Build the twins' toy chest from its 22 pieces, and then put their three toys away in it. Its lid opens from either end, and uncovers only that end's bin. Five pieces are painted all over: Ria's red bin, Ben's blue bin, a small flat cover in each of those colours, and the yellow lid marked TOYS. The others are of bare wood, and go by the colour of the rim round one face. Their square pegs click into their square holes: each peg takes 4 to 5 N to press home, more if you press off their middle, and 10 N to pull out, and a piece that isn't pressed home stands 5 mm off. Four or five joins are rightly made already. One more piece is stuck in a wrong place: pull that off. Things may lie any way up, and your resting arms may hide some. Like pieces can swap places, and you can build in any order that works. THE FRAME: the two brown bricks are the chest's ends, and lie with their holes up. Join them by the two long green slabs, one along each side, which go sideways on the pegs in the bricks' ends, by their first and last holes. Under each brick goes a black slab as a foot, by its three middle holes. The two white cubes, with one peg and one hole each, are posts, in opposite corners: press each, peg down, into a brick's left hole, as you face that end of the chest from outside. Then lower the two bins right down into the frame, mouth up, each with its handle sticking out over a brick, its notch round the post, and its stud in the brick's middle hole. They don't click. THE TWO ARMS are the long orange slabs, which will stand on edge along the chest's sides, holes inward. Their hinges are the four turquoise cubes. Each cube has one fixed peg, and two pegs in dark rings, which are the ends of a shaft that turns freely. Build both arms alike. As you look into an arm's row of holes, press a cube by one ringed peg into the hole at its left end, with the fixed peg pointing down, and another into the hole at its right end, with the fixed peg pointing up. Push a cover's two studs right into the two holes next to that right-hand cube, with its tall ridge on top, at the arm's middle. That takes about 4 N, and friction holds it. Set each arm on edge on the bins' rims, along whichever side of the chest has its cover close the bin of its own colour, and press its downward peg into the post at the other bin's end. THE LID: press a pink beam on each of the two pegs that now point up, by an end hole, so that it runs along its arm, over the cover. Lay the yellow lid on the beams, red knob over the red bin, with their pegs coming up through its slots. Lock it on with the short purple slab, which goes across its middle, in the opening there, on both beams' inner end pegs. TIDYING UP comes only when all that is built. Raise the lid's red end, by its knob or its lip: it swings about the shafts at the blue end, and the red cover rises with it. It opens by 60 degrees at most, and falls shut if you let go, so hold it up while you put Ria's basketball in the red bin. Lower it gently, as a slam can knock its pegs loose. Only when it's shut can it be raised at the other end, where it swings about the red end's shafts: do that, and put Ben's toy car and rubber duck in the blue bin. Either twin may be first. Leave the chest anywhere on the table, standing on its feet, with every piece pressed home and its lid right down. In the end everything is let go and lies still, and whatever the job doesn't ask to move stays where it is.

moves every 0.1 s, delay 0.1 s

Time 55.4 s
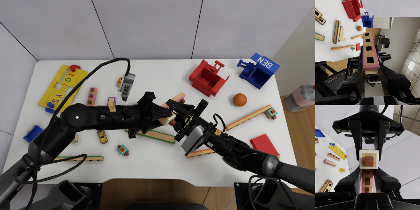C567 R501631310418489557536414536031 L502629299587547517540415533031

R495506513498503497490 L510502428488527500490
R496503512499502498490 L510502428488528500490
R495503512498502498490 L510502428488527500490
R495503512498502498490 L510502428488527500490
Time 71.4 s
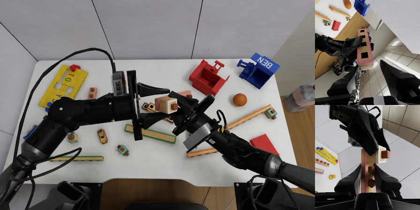C567 R502619311421476557547416528032 L503610300598515517497433574052

R501498500 L495520505496500503500
R501498500 L496521506496500504500
R502498500 L496522507496500504500
R502498500 L496522507495501504500
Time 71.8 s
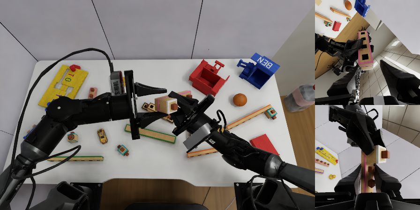C567 R502619311421476557547416529032 L501611301598515517497433575052

R501498500 L497522506495501504500
R502498500 L498520505496501503500
R502498500 L499518503496501503500
R501498500 L499517503496500503500
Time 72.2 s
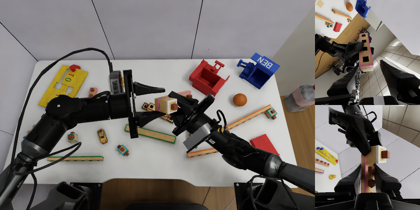C567 R502620311421476557547416529032 L500612302598515516498434575052

R501498500 L499517502496500503500
R502498500 L500517502496500504500
R502498500 L500516502496500503500
R501498500 L500516502496500503500
R502498501 L500516502496501503500
R502498501 L500516502496500503500
R502498500 L500516502497500503500
R502497501 L500516502496500503500
R502497501 L500516502496501504500
R502497501 L500515502496501504500
R502497501 L500515502496500503500
R502497501 L500515502497500503500
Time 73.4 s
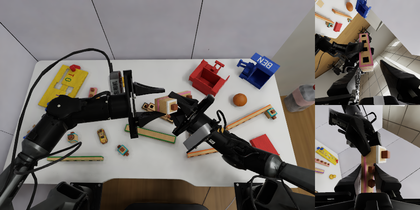C567 R502620310421476557546416529032 L500613302598515516498434575052

R502497501 L500515502497500504500
R501498500 L500515502497500504500
R501498500 L500515502497501503500
R501498500 L500515502497501503500
R501498500 L500515502497501504500
R501498500 L500515502497500504500
R501498500 L500515502496500503500
R501498500 L500515502496500503500
R501498500 L500515502497501503500
R501498500 L500515502497500504500
R501498500 L500515502497500504500
R501498500 L500515502496500503500
L500515502496501503500
L500515502496501503500
L500515502496500503500
L500515502497501503500
L500515501497501503500
L500515501497501504500
L500515501496501503500
L500515501496501503500
L500515501496501503500
L500515501496501503500
L500515501496501503500
L500515501496501503500
L500515501496501503500
L500514500497501503500
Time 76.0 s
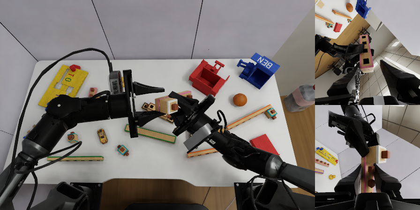C567 R502619310421475557547416529032 L500614303597515516498435576052

L500510499498501503500
L500506499
L500504499
L501503499
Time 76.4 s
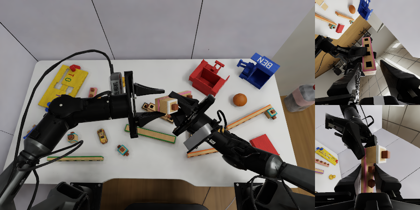C567 R502619310421475557547416529032 L500616303597517516499436577052

L501503499
L500502499
L500502499
L500502498
L500502498
L500502499
L501502498
L500502498
L500502499
L500502499499500501460
L500502498499501501460
L501502498500501501463
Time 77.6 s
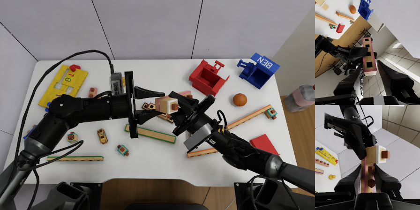C567 R502619310422475557547416528032 L500616303597518515500436577034

L500501500500500500470
L500501500500500500470
L500501500500500500470
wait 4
R500501500500500500526
R500501500500500500526
